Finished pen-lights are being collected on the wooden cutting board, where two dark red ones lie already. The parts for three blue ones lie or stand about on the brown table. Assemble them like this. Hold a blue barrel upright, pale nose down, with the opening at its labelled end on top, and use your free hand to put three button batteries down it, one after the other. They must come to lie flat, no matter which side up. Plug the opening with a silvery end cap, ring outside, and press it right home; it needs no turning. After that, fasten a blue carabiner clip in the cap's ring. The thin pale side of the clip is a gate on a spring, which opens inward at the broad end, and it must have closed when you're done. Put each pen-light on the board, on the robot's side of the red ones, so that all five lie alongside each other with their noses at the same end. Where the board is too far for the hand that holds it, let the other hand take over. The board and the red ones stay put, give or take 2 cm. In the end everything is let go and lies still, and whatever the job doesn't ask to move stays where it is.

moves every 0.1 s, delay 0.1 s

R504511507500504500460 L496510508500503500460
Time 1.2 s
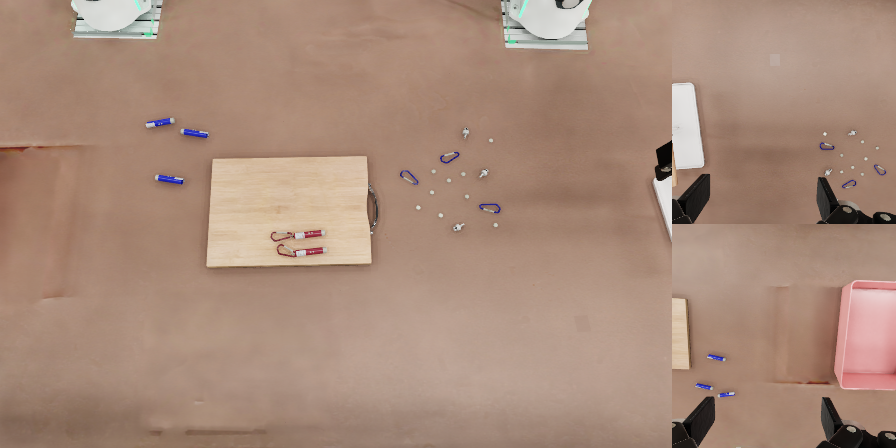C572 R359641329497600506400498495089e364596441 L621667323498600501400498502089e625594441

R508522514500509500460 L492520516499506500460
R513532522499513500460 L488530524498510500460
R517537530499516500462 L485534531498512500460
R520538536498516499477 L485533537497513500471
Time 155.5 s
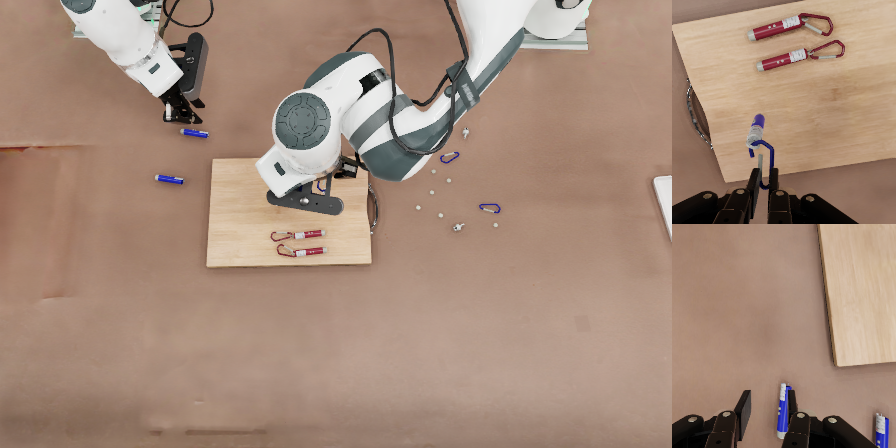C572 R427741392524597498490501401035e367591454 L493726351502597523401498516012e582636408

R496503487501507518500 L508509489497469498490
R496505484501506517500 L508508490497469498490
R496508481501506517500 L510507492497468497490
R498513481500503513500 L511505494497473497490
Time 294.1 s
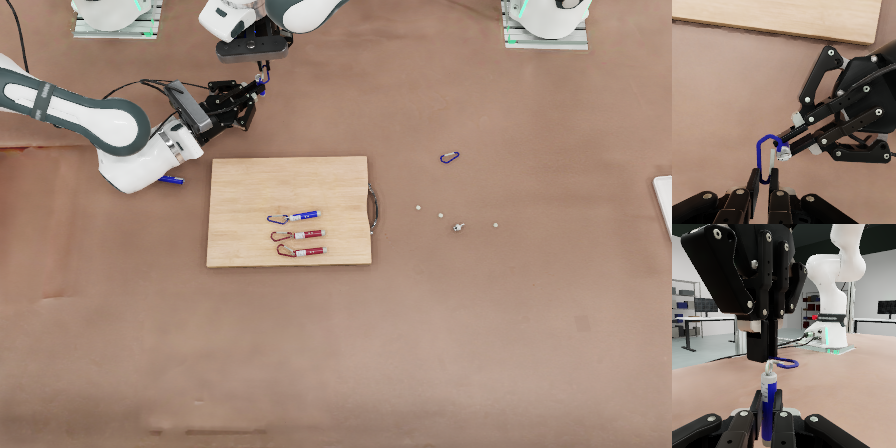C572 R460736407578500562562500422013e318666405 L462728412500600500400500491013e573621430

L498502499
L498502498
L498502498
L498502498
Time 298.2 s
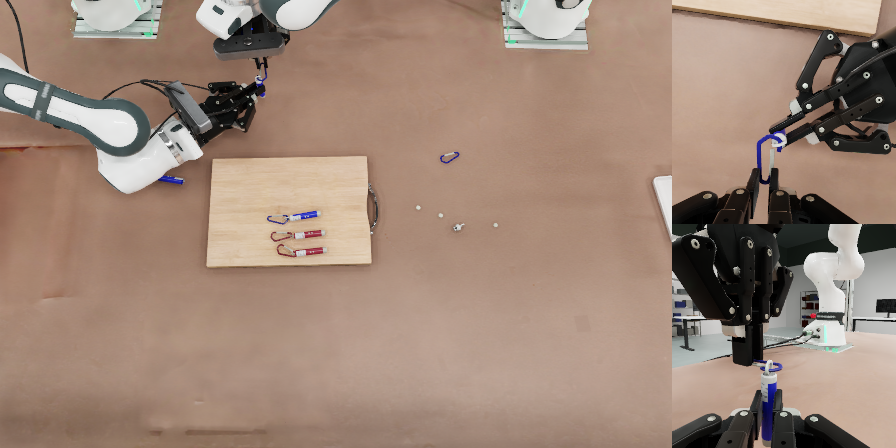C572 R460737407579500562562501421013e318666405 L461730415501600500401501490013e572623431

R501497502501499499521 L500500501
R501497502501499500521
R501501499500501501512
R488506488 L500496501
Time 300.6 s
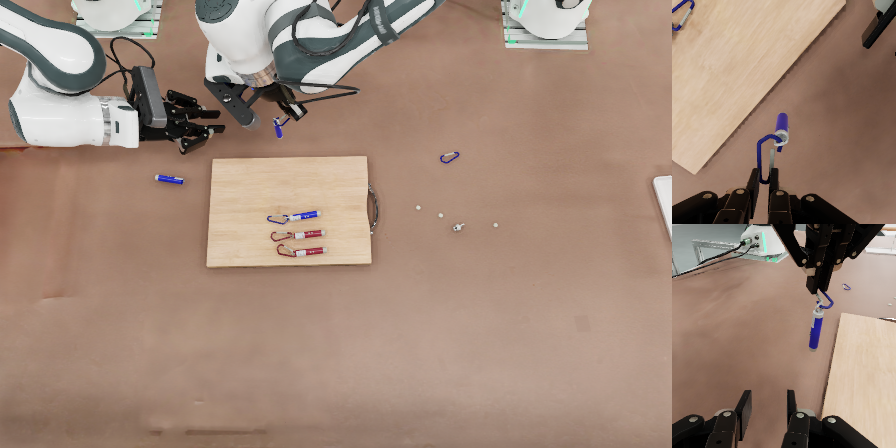C572 R440736384581553527532501405034e315628424 L478725383517598510439503579013e574632418

R472509484494510522500 L514497474504530500490
R472509483494510522500 L515498474504530500490
R471509482494510522500 L514498474503530500490
R471509481494510522500 L514498475503530501490
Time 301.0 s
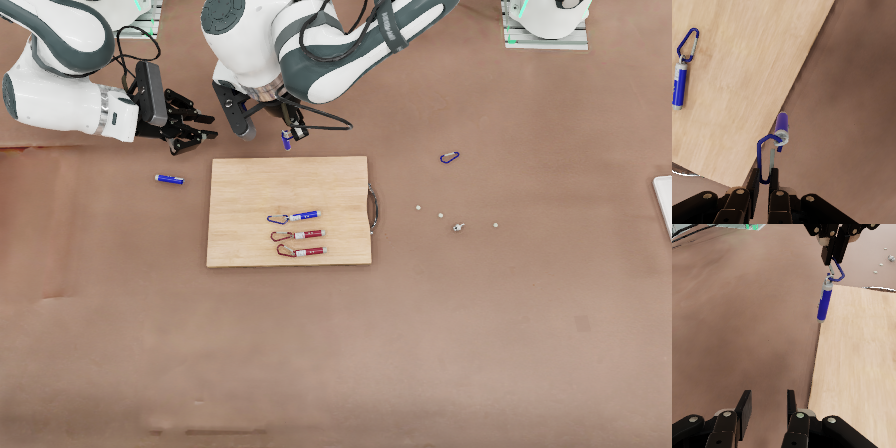C572 R437737381574564520524502403034e321619427 L482725374520598506460503592013e575633416

R471508480494511522500 L515498475503530501490
R472508479494511522500 L515498475503531501490
R473507478494510523500 L516499475503531501490
R474506478495510523500 L515501478503531501490
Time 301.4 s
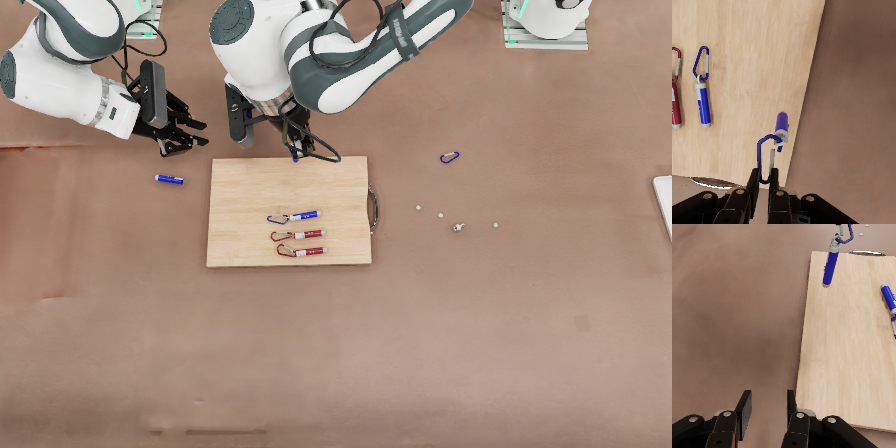C572 R431738378564576511514503401034e332609431 L487725364522598500490502599013e578633414

R475505476495510523500 L514503480503531501490
R476504475495510523500 L511503487502531501490
R476502473494510523500 L508502493502531501490
R476501470494510523500 L506500498501532501490
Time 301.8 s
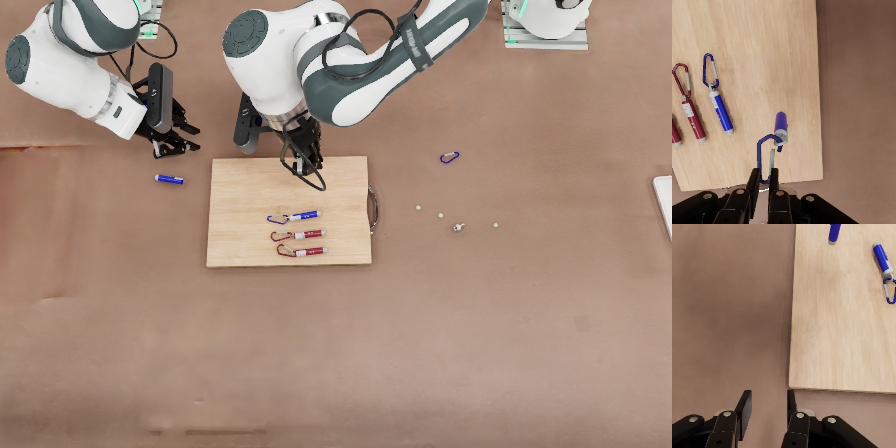C572 R427741376550586507505505400034e345601435 L490726356521598496517501598013e580633411

R476498467494510522500 L506499501501532500490
R477495466495510521500 L508497501501532500490
R477492466495509521500 L510495501501532500490
R478491468496508520500 L511494500500532500490
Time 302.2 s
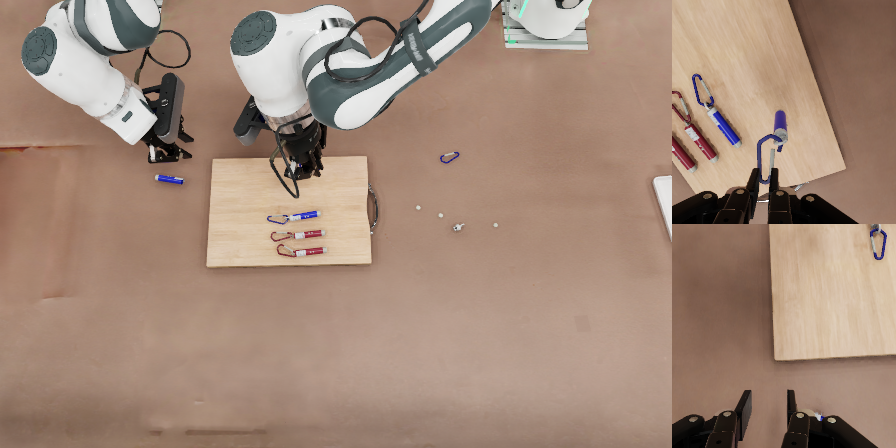C572 R422743372534594502493505400034e359597438 L490728353519598491544500590013e583632410

R478491469497508519500 L513494500500532500490
R479491471498508519500 L513494500500532500490
R480491471499508518500 L513495501500532500490
R481495472499508517500 L513495501500532500490
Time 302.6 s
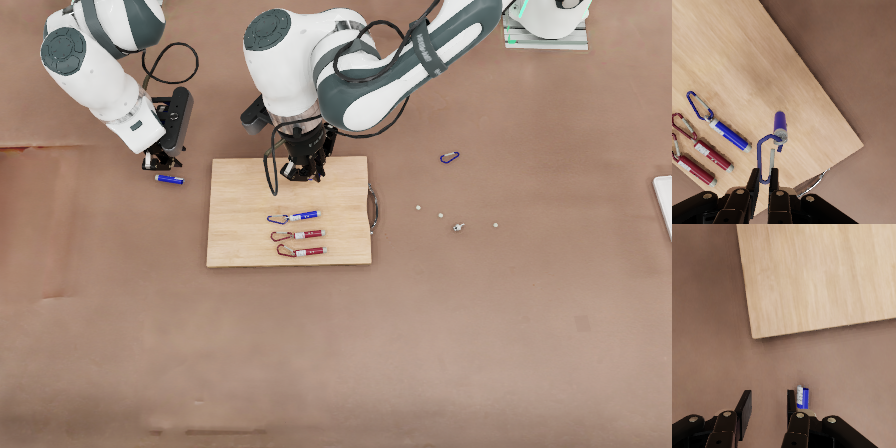C572 R417744368516599501484503401034e365597438 L491729351515598487567500574013e586630409

R483500472499507516500 L513496502500532499490
R488507476499504511500 L513496502499532499490
R494514479499502506500 L513496502499532499490
R497516482 L512496503499532500490
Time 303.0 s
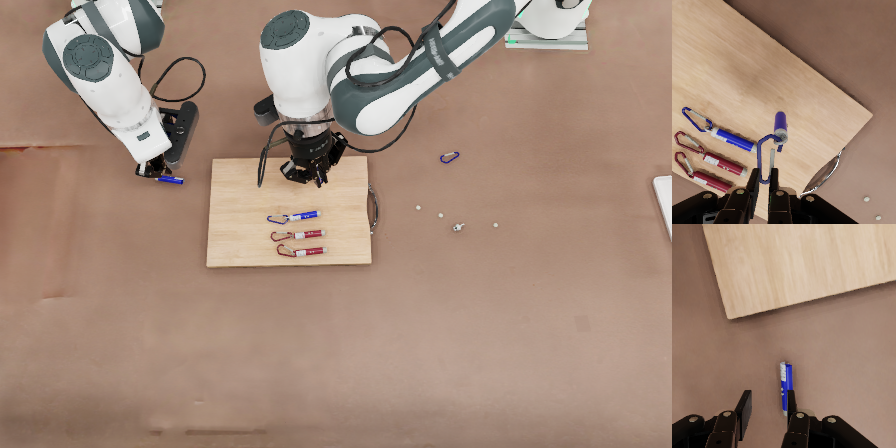C572 R413745364502600501477501403034e366598436 L492730348510598483585500552013e590628408

R498514484 L513495503500532499490
R499508483 L513495503500531499490
R500502482 L513495503500531499490
R500498482497499501500 L512496503499531500490
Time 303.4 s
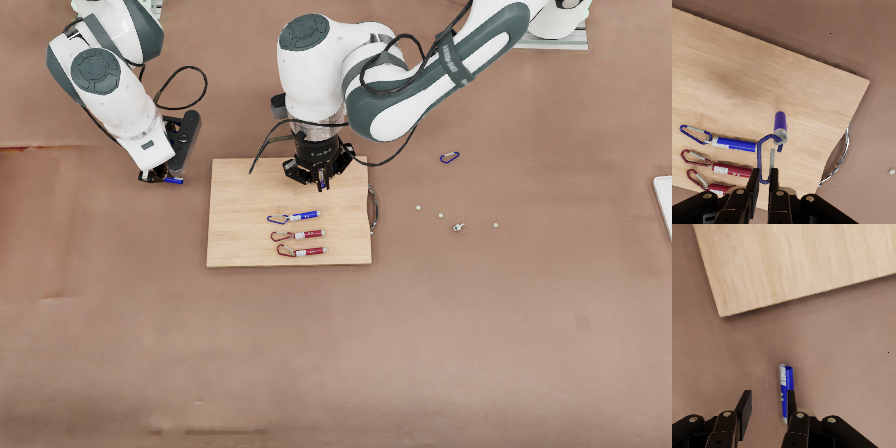C572 R412750365501600503476503403034e365600431 L493731346505598481596500526013e595627406

R500497482496499501500 L512496504499532500490
R499496483496499501500 L511497505499528499490
R499497486497499501500 L511496506499524499490
R500499491 L510498506499516499490
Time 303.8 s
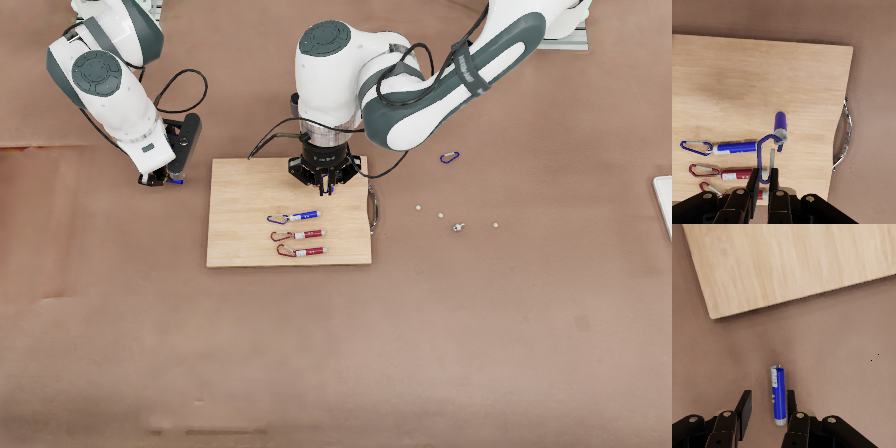C572 R412749362500600501476501403034e365601430 L494732344500598480600500501013e599626404

R500500495 L508499506499511500490
L508501505499507500490
L508501505500506500490
L508502504500506500490
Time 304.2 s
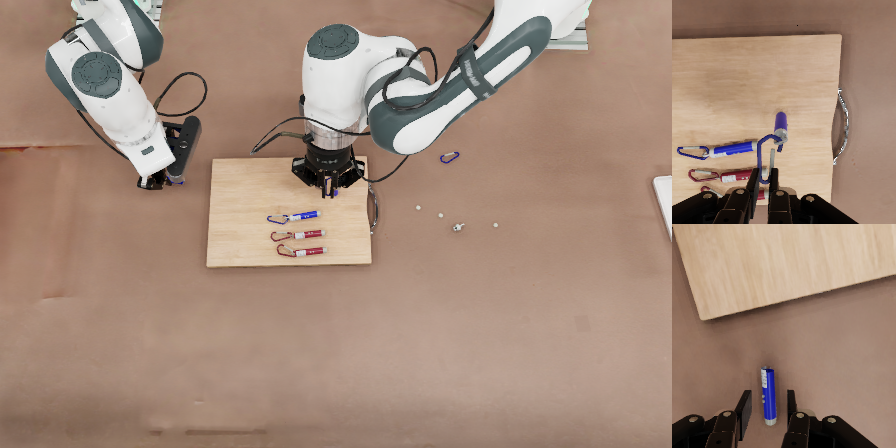C572 R412749360500600500477500403034e366601430 L495733343499598480600500494013e600626404

L507503503500505500490
L506503503500505500490
L505502504500505500490
L504501505500505500490
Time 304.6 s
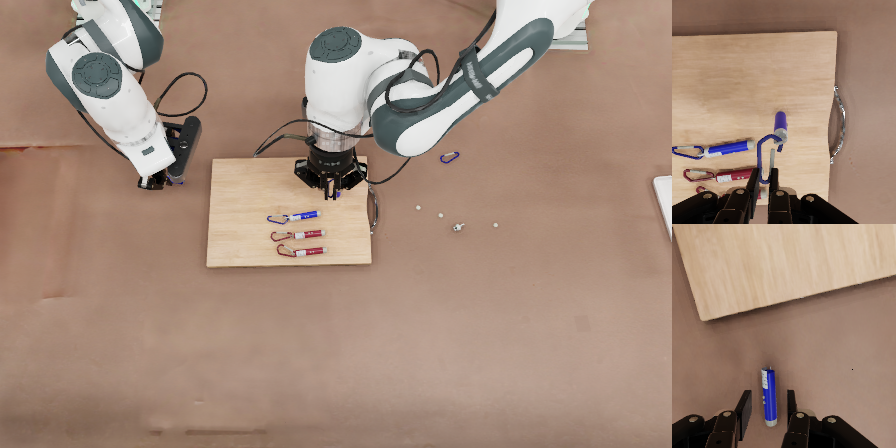C572 R412749360500600500477500403034e366601430 L496733342499598480600500493013e601626404

L503501506500505500490
L503501506500505500490
L503501506500505501490
L503500505500504501490
L504499504
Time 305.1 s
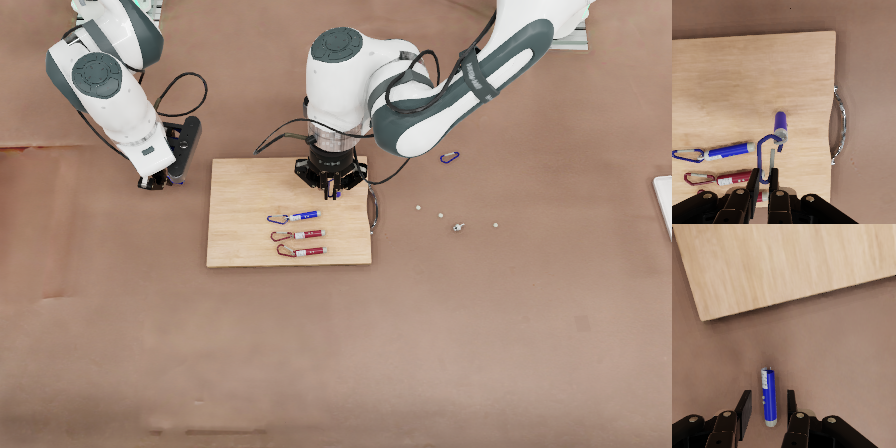C572 R413749360500600500477500403034e366601430 L496734343498598480600500491013e601626403

L504497503
L502495502
L501494502
L501495501
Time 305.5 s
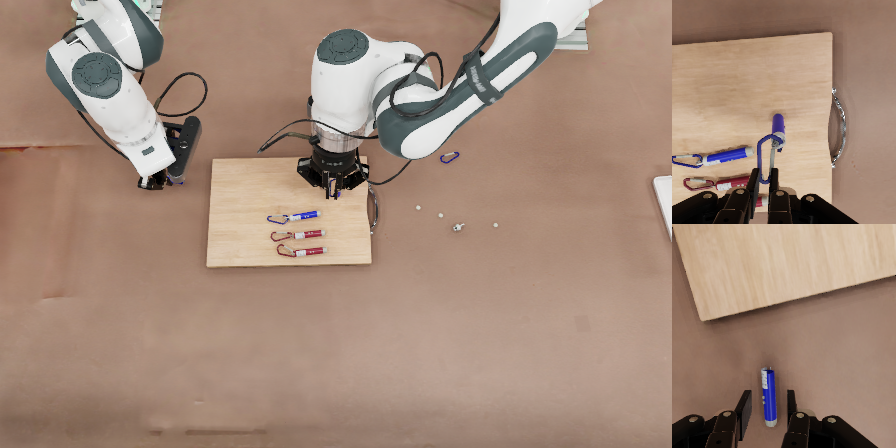C572 R413749360500600500477500403034e366601430 L497735344497598480599501489013e602626403

L502496501
L502498500
hold
hold
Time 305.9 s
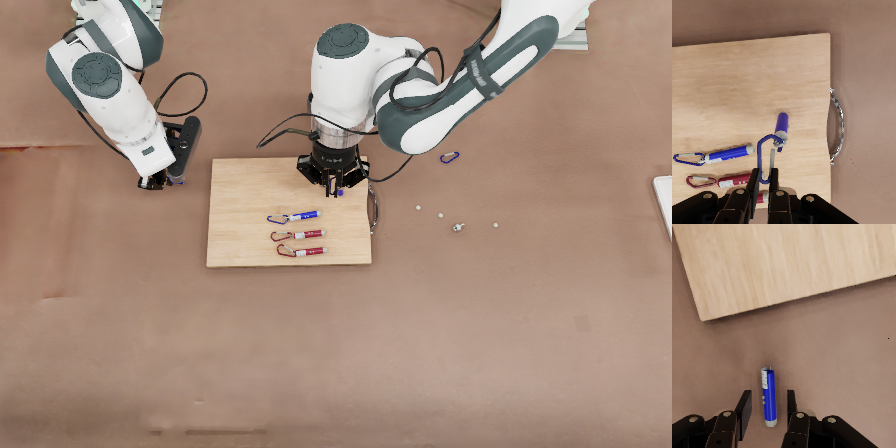C572 R413749360500600500477500403034e366601430 L497733344497598479599500488013e602625404

hold
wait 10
L493504499
L487507498
L478509497501502500490
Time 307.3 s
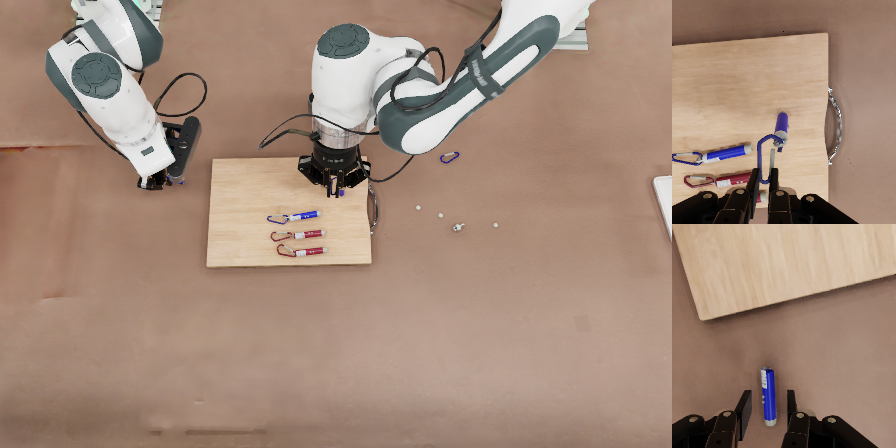C572 R412749360500600500477500403034e366601430 L498733344497598479599500489013e602625404

L471511494501503500490
L464512492501507500490
L461514491501510500490
L461516489501515500490
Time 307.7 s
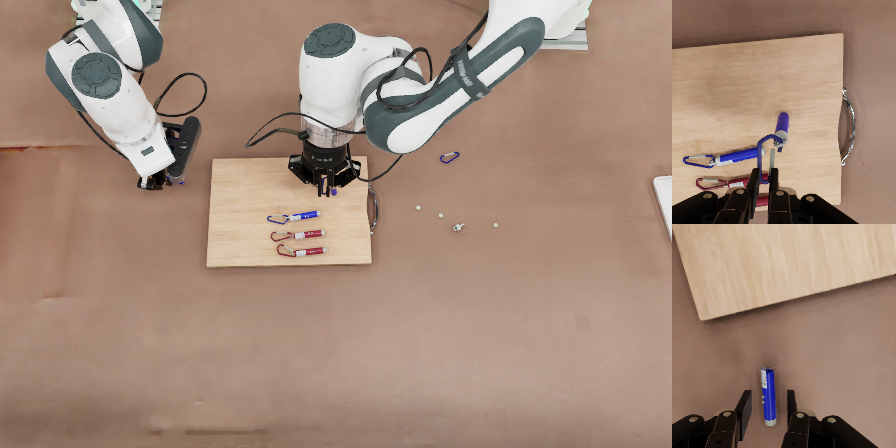C572 R412749360500600500477500403034e366601430 L492734344498598479599500487013e598628404

L462517488501518500490
R499502501 L463519487500521500490
R498505502500498500500 L464521487500523500490
R497514503500495500500 L464525488500524500490
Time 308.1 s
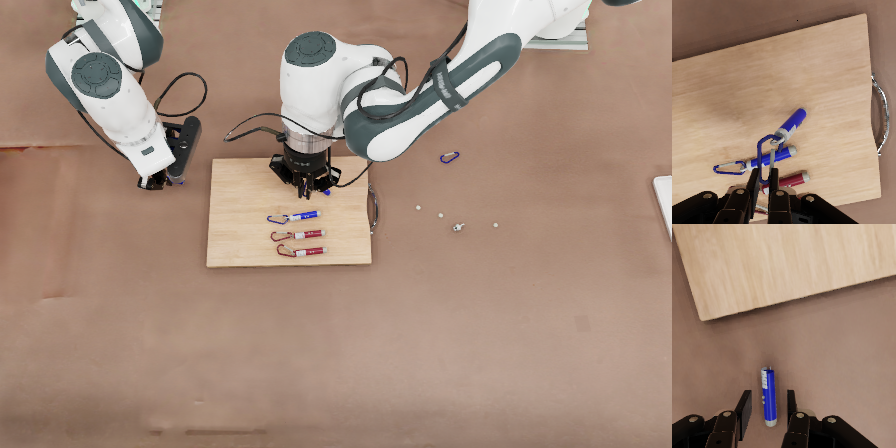C572 R412749360500600500477500403034e365601429 L483737344494598481596500471013e593634402

R496523503500493500500 L464527489499525500490
R497522502501495499500 L472522490499519501490
R498521501501497499500 L473522491499519501490
R501517499 L475520491499520501490
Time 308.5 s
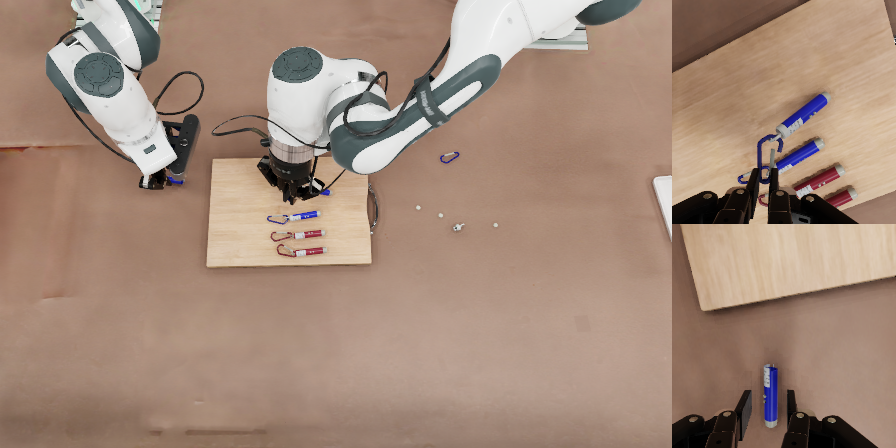C572 R411753361499600499482499402034e365602428 L475742344491598483588499453013e588642401

R502512498 L477516491499518502490
R502509498 L478516492499518502490
R503508498 L479515493499517502490
R503508497 L480515494499517502490
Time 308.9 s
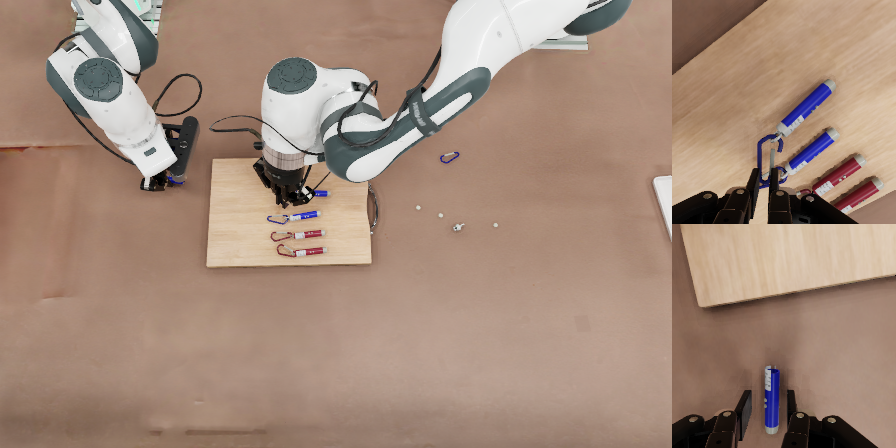C572 R411755362500600500483500401034e364603426 L472745343490598485579499439013e586647400

R503508497 L482513494500514503490
R503508498 L482512495500515503490
R503508498 L483512495500516503490
R503508497 L484511496500516503490
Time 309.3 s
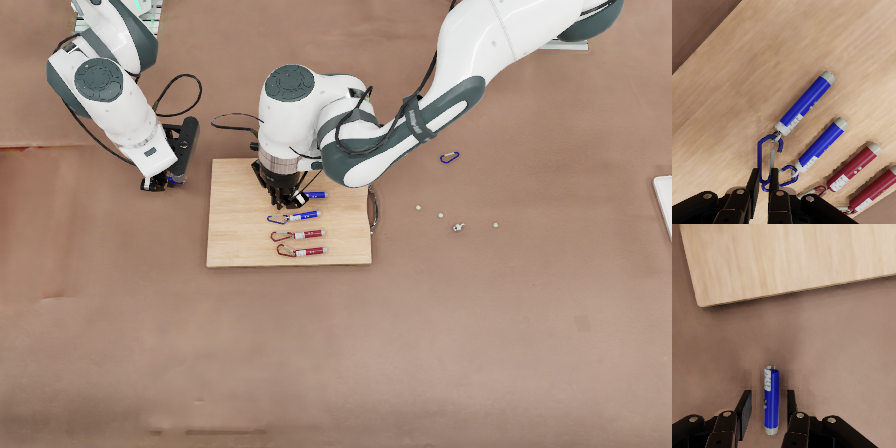C572 R411755362500600499483499401034e364604426 L470747344488598486572499431013e585650400

R503508497 L484510496500516503490
R503506497 L485510497500515502490
R502503497 L486508496500512502490
R501501497 L488507496500508502490e498521497
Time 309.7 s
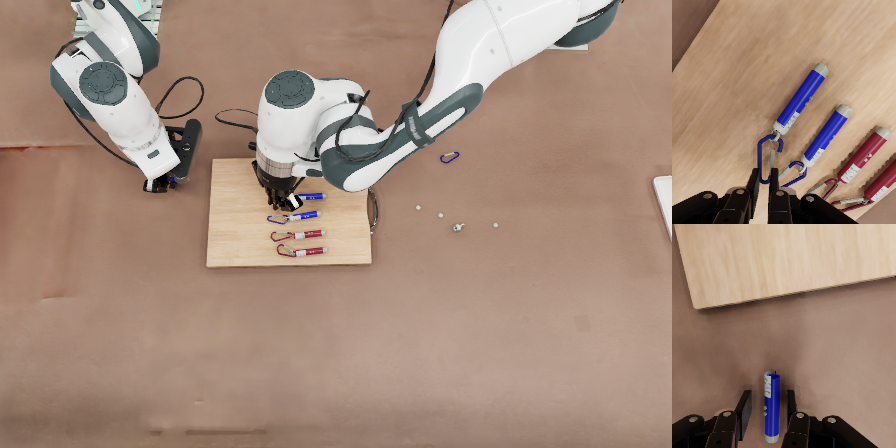C572 R411757362500600500483500401034e365605424 L468749344486598488562499422013e584653399

R500500497 L490507496500505502490e498519497
R500499497 L493507496500504502490
R500500498 L495507495500503502490
L497507494500503501490
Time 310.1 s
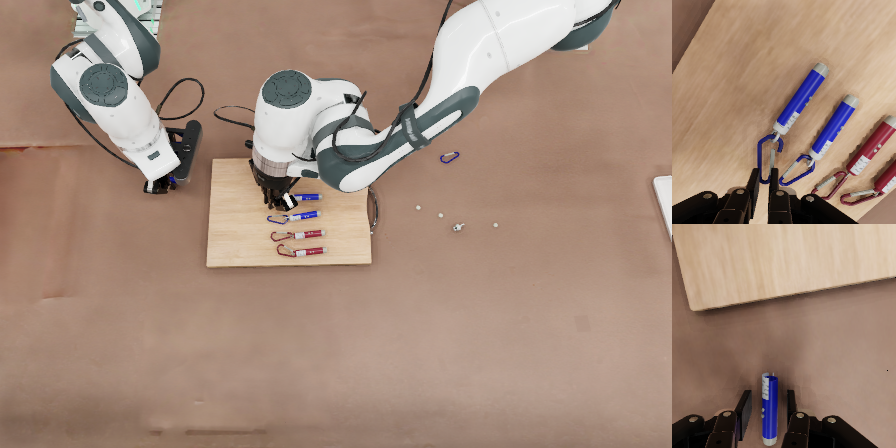C572 R411758361500600500483500401034e365605424 L465749344485598488558499419013e583655399

L498506495
L498504497
L498502499
hold
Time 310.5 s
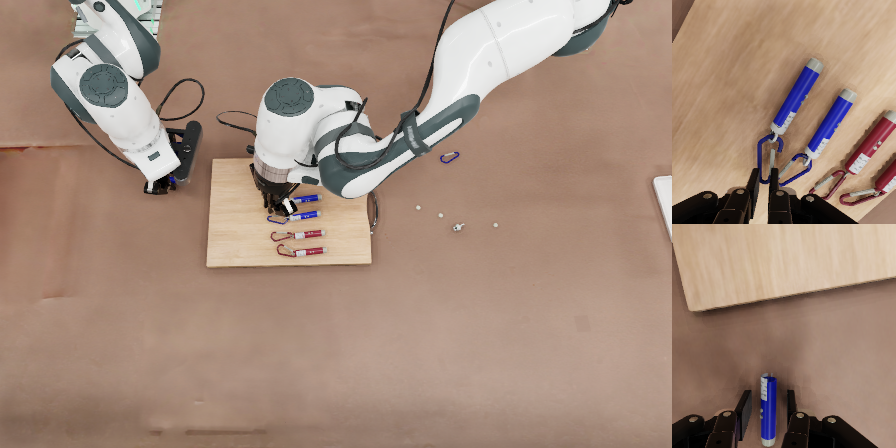C572 R411758361500600500483500401034e365605423 L465751343483598489557500418012e584658399

L499498502
L500498502
L500499501
hold
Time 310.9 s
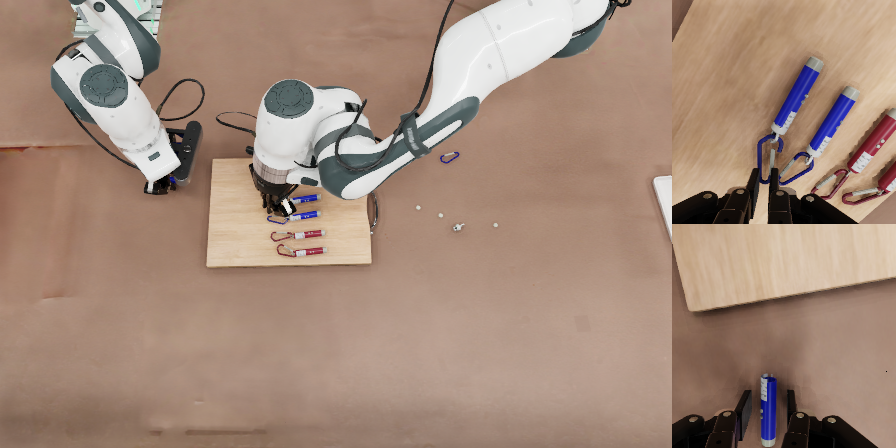C572 R411758361500600500483500401034e365605423 L464751343483598489556501417012e583658399

hold
R499499500500500500467
R499499500500500500467 L500500500
R499499500500500500468 L500501500
R499500501501500500483 L500501499
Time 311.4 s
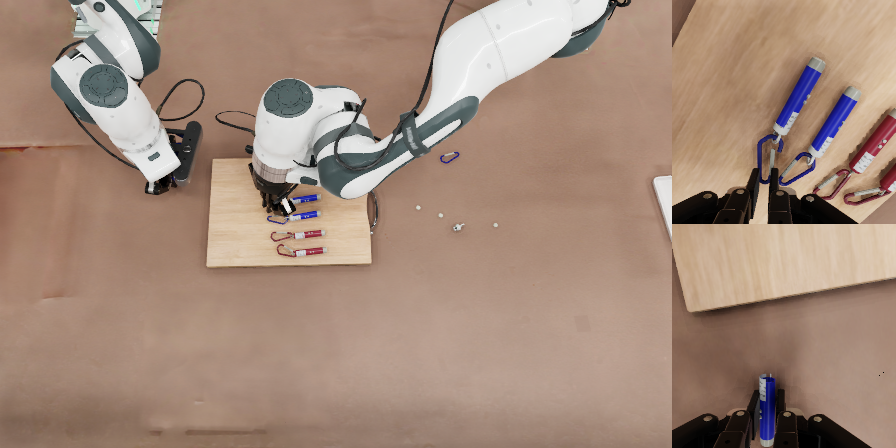C572 R411758361500600500483500401017e365605423 L464751343483598489556501417012e583658399

R499487501501500500488 L500501498
R499474501501500500488 L500501498e502506498
R502460504501500500488 L500501497500499500514e502507497
R503448508500499500490 L499501499501499501513
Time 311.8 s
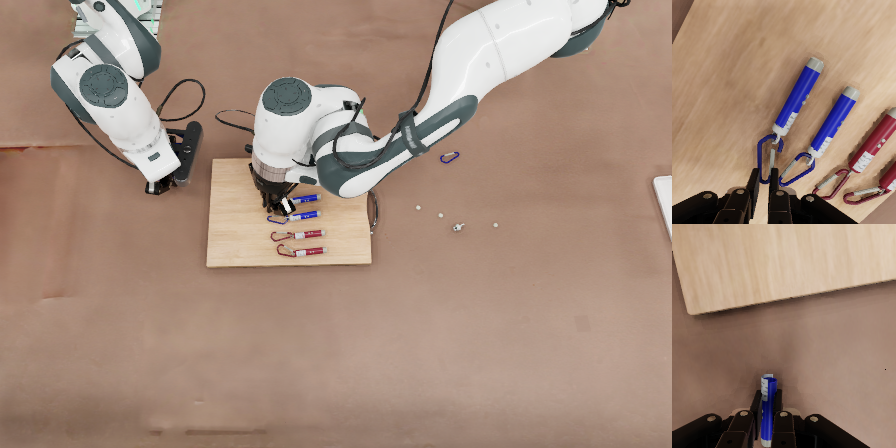C572 R412756360501600500482500402013e365604425 L465751343484598488555499417012e583659399

R501450510 L498502500502498502513
R507459521499492499490 L500503500
R513471533500488498490 L500502500
R519480541500484496490
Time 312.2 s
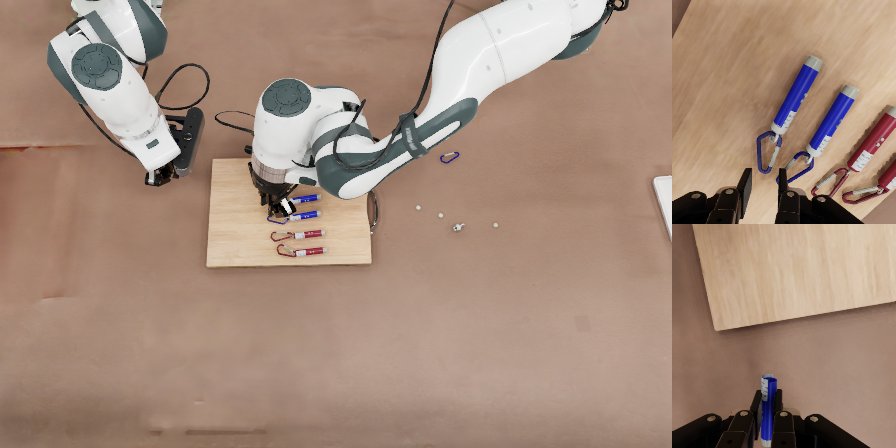C572 R417744361503600499485500401013e367599433 L464751343484598489556500417026e583660398

R522486543500484496490 L499491501
R523488541499484496490 L499482501
R523489539498484495490 L499475501e505492498
R513491528498488497490 L502478500e505493498
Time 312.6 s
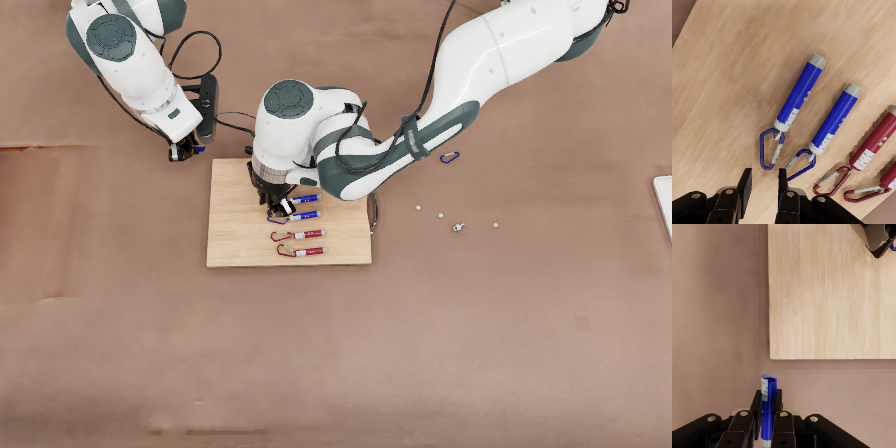C572 R426741371507600502499502400013e370596440 L464750343482598490557502418026e584660398

R512491526498488497490 L504477500499495498500
R513491526498487497490 L504480501500490498500
R519491530498485495490 L505480502500486497500
R513493523497488497490 L505482502499489497500
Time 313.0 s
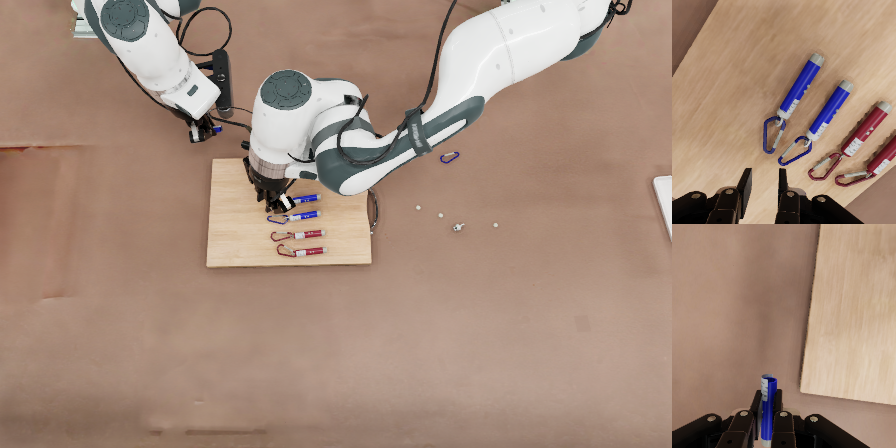C572 R436738382513599505514503401013e374594447 L464743342483598490562503421026e585659397

R514494524497488496490 L509481501499487496500
R517494526498487495490 L513480501499484496500
R518495526498488494490 L515482501499484496500
R513496520500490488490 L523484502499482496500
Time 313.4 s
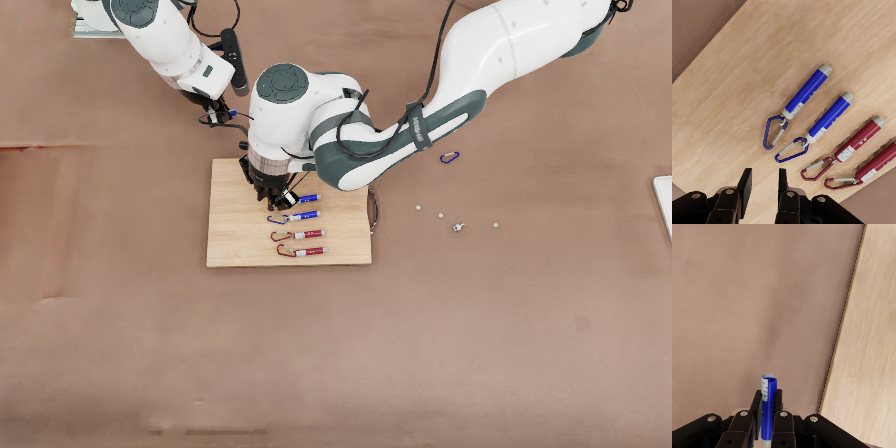C572 R444737390518598508526503404013e377593452 L465740342485598489573504432026e585657398

R508497515502491483490 L531488503500479495500
R502498509504492479490 L541493504500476495500
R499499506505493478490 L548497504501475494500
R501499507507493477490 L553499504501474494500
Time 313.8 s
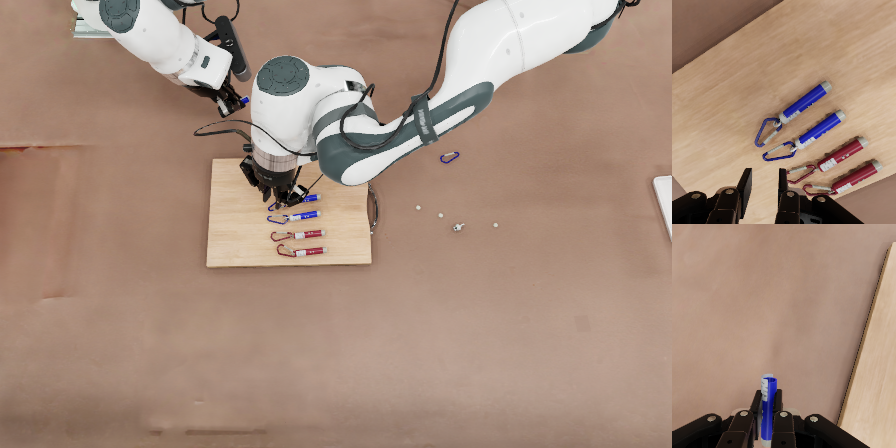C572 R449736395534593515535502407013e378593453 L469737341488599488587504450026e587653397

R505499508508493476490 L556501504501474494500
R508500509510494475490 L556501506502474495500
R511500508511494473490 L557501507502474495500
R514500505513495472490 L557501507503473495500
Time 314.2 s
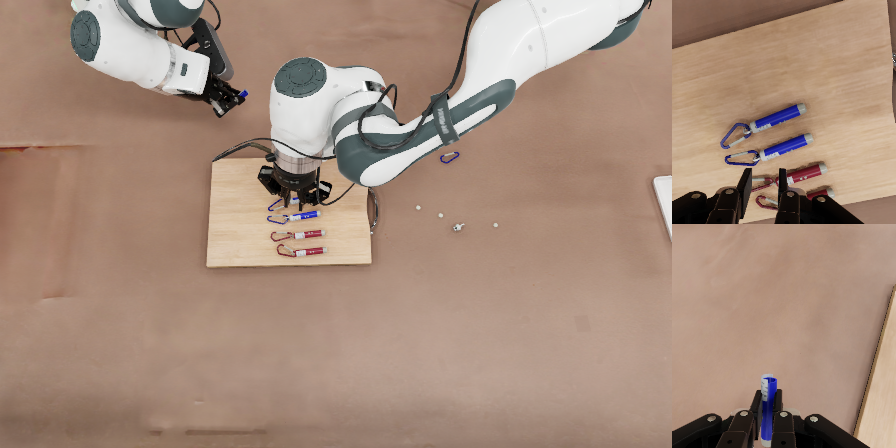C572 R449736399550583525543502410013e375594449 L480738339493599488597504475026e594648395

R516499503513495470490 L557501507503473495500
R518498502514496470490e463528436 L556501507503473496500
R519497502514496469490e461535435 L556501507502473496500
R519496502514497470490 L556502507502473496500
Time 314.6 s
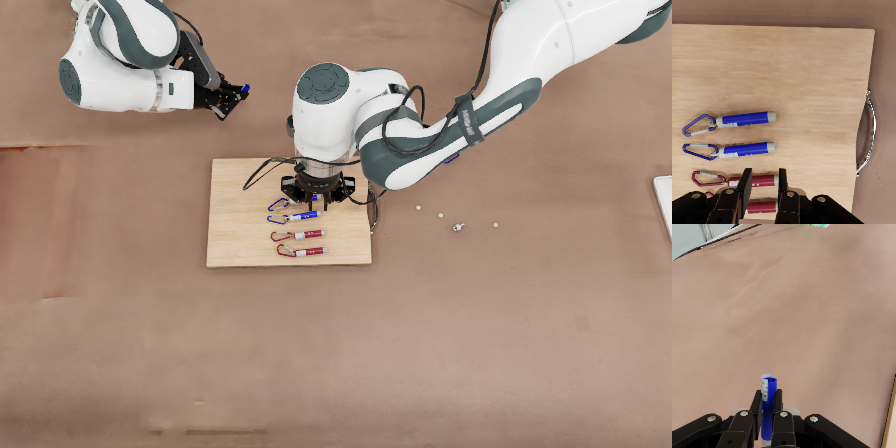C572 R451737402565565540550503414013e367599435 L491739339497599490600503503026e601643394

R519497502514496471490 L556502507502473496500
R518497503514496472490 L556502507502472497500
R516497503514495473490 L556502506502472498500
R514497503514495473490e456567445 L556502506502472498500
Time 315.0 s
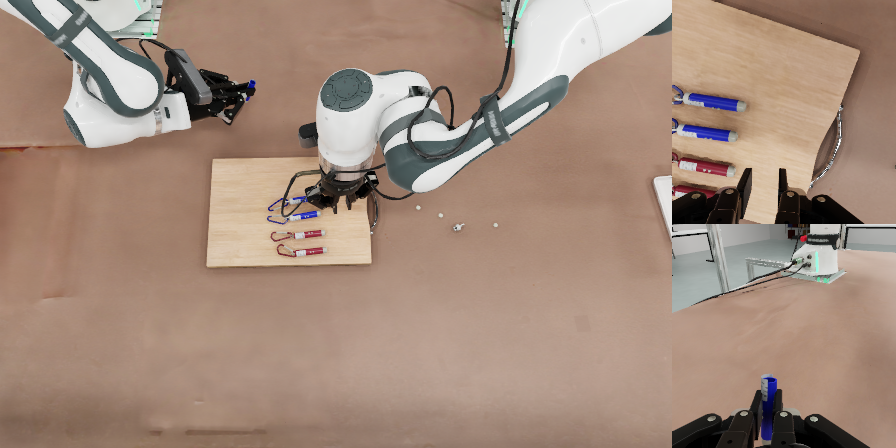C572 R455737405575540552555504417013e358610418 L503740339500600493595502530026e608639394

R514496502514495473490e457574449 L556502506503472498500
R513495500513497474490 L556502506502472499500
R512494498512498476490 L555502506502472499500e521462519
R509494496509500481490 L556503506502471499500e520462520
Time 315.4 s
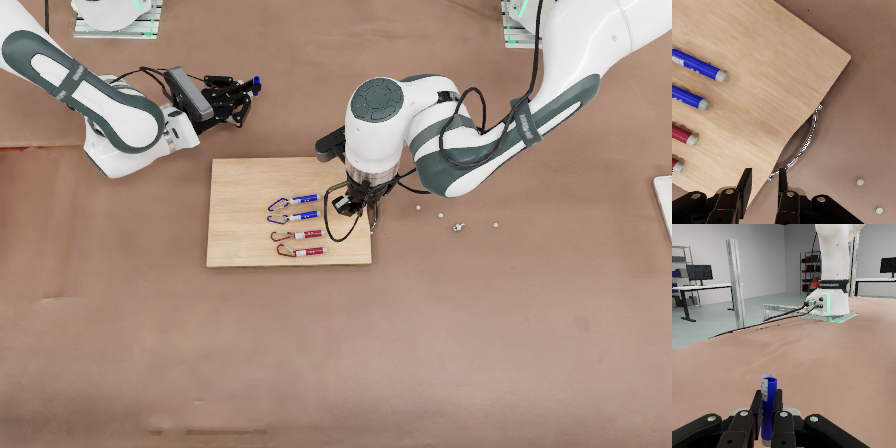C572 R458738408577516561561505421013e349627405 L514740338500600496583502555026e615634395

R507492496505500485490e475543485 L557503506502471498500
R505491495502500489490e477528493 L557502506501471498500
R503488494500501492490 L557501506501471499500
R502485493499502494490 L557501506501471499500
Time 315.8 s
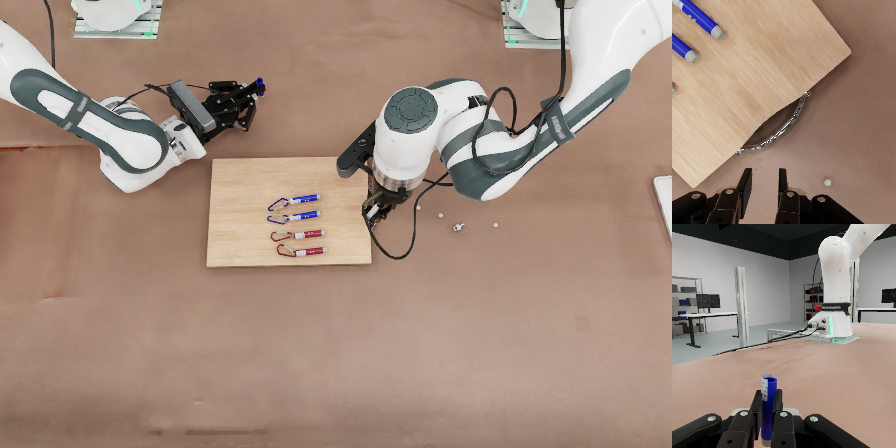C572 R460740409577503563563504423013e345640399 L525742338500600499565501576026e621629397

R501485494499502495490 L558502506501470499500
R501485495499501496490e480506504 L558502505501470499500
R500488497499501497490e479508504 L557502506501470500500
R500493498 L557502506501470500500
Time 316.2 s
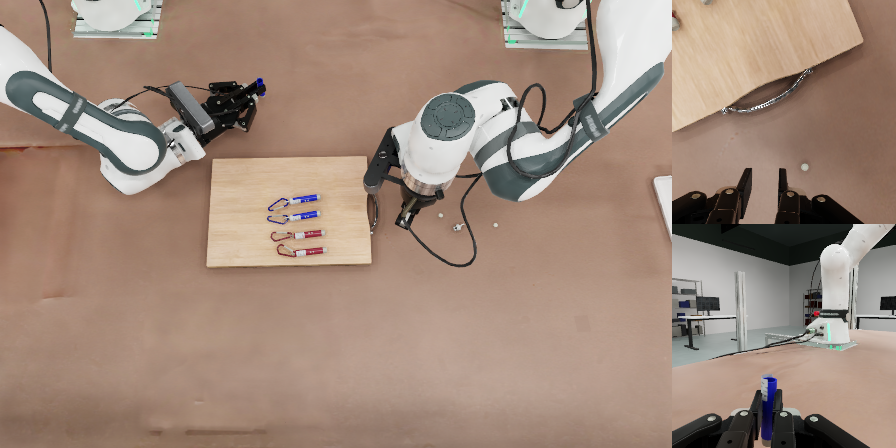C572 R460737408577501563563501423013e342641399 L536742337498600501542500591026e628625399

L558502506501470500500
R501504503 L558502506500470499500
R502505505e490510500 L558502506500469499500
R503504504e491509500 L558501506500469499500
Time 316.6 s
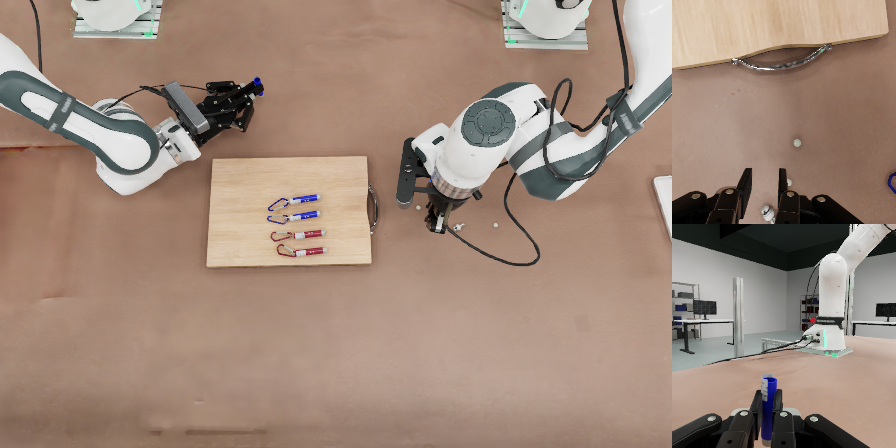C572 R460736407579499562562500421013e337644400 L547744336494600501516500599026e634621403

R502501501 L558501506500469499500
R500499499 L559500505499469499500
R498500499 L559501505499469499500
R498500499 L559501506499469499500
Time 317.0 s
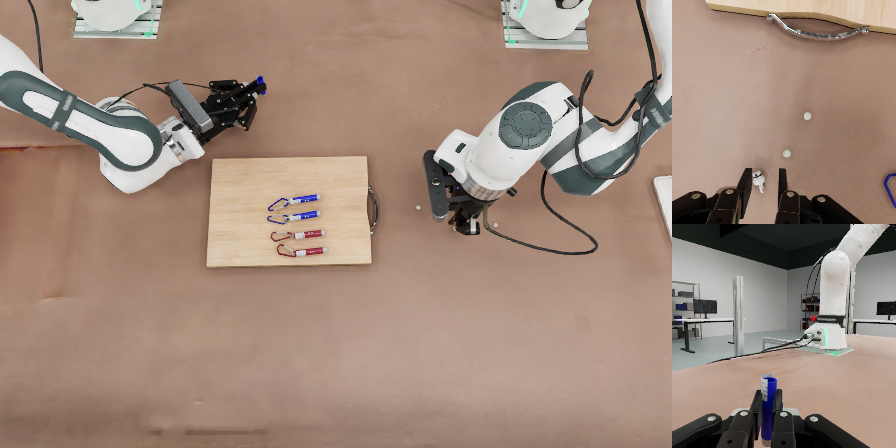C572 R461736407579499562562501421013e335646400 L558745336492600500488499599026e638617407

Re492506501 L559500506499469500500
Re491507501 L559500506499468500500e494469532
L559500505499468499500e492470532
L554502505498471498500
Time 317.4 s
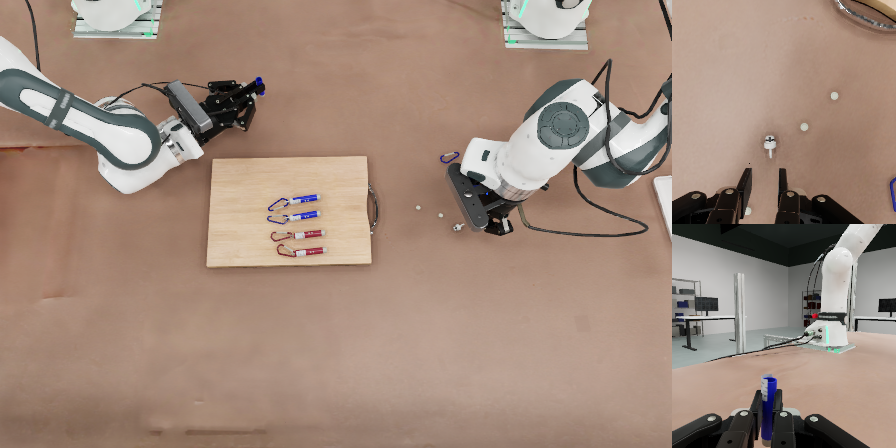C572 R460736407578501562562501422013e334646400 L569746335489599498462497592026e641614411

L547502505498474498500
R501502501 L539507506498480498500
L535512506498485498500
Re494506501 L530510505499490497500
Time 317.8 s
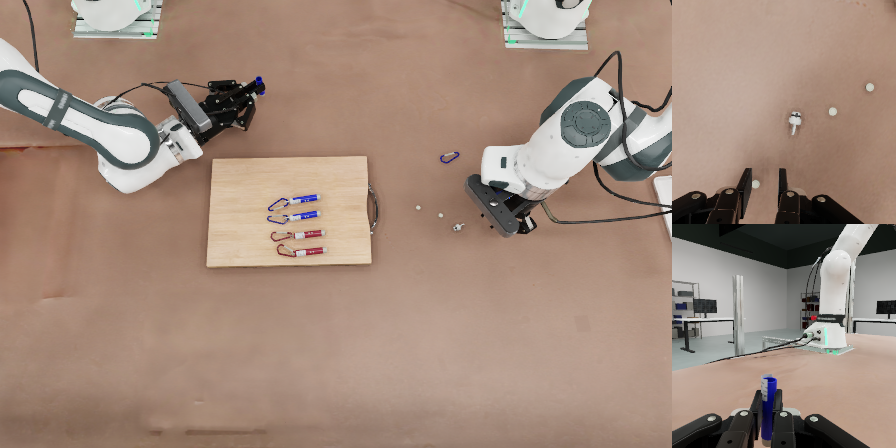C572 R460736407579499562562501421013e333648400 L577749335489599495444497583026e640611413

Re494506501 L526512504499493497500
L521512503498495497500
L518509501498495497500
L517510502498496498500
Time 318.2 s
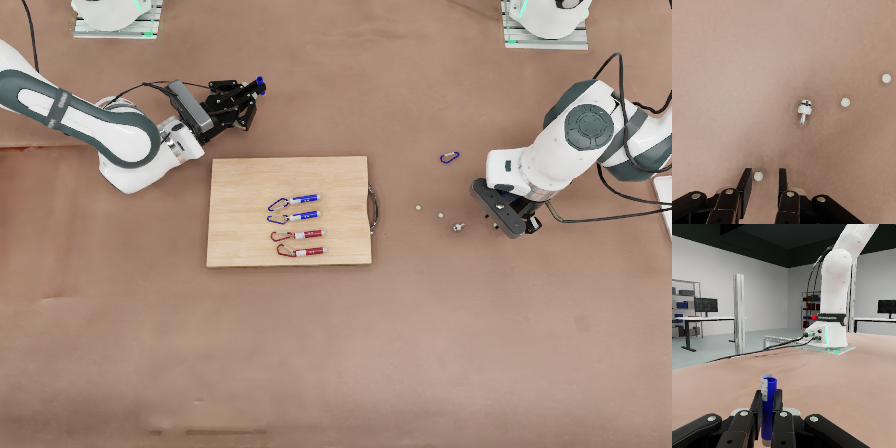C572 R460736407578500562562501422013e332649400 L580752336490599495441498580026e640612413

L516510501499496498500
L516510500499496498500
L516511500499496499500
Re495504501 L515511500499496499500
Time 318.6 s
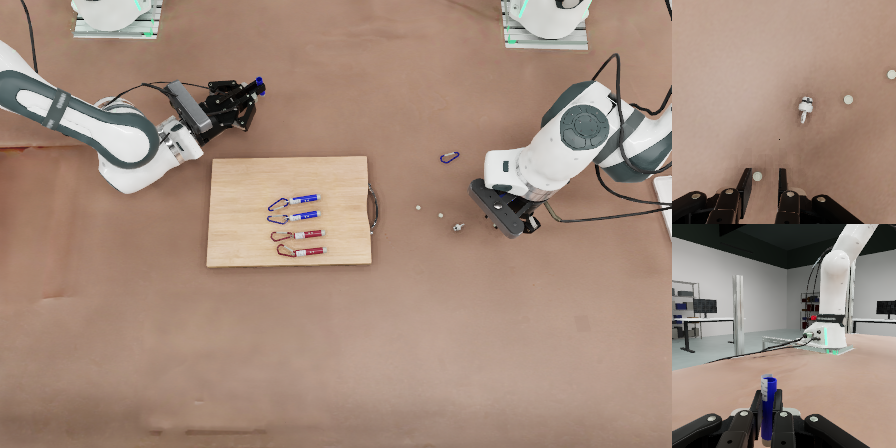C572 R460736407579499562562501421013e331650400 L581754337491599495441498580026e639612412

Re495505501 L515510499499496499500
L515510499499496499500
L515509499499496499500
L515508498498496499500
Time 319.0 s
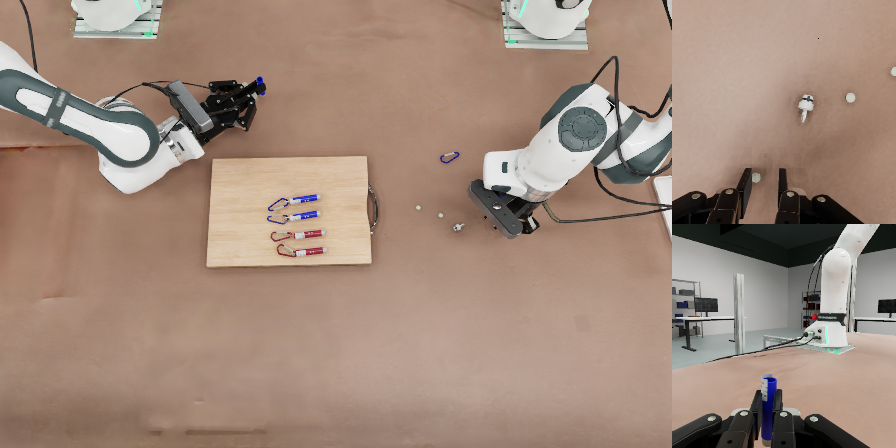C572 R460736407578500562562501422013e330650400 L581755337491599495441498580026e639613411

L515507498498496499500
L514507498499496499500
L515507499499496499500
L515507499499496499500
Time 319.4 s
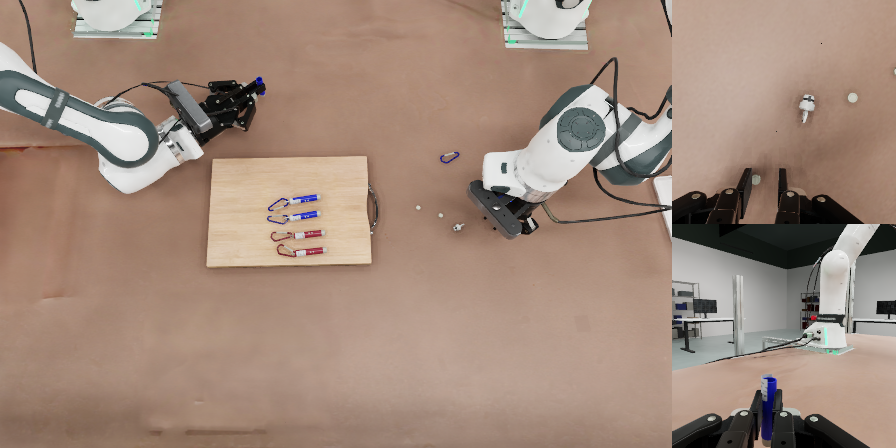C572 R460736407579499562562501421013e330651401 L581756337490599495441499580026e639613411

L515507498499496499500
L515506498499496499500
L515506498499496499500
L515505497499496499500
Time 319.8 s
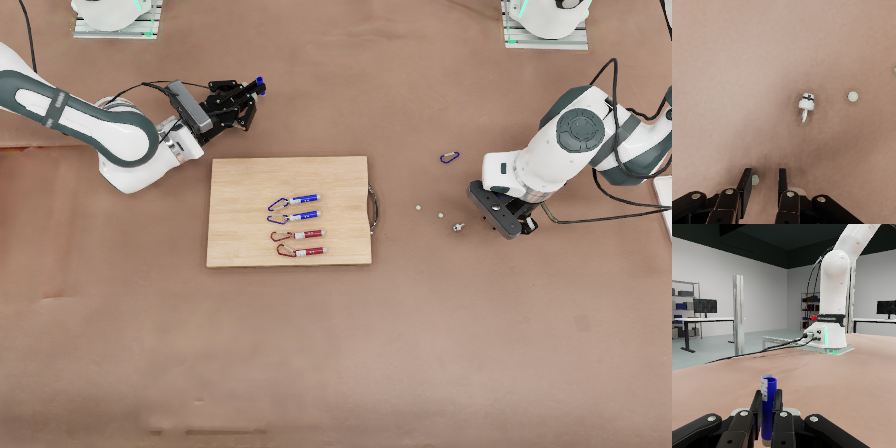C572 R460736407579500562562501421013e330651401 L581757337490599495441498580026e639614410

L515505497499496499500
L513504498499496499500
L509502500
L508502502
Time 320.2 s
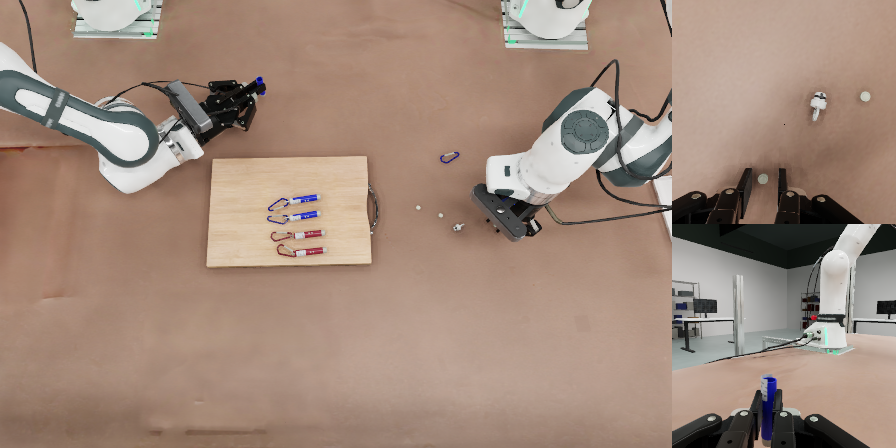C572 R460736407579500562562501421013e330651401 L583758336490599494438499579026e639614410

L507502503
L507502503
L507489503
L507477503
L507477504
L507479506
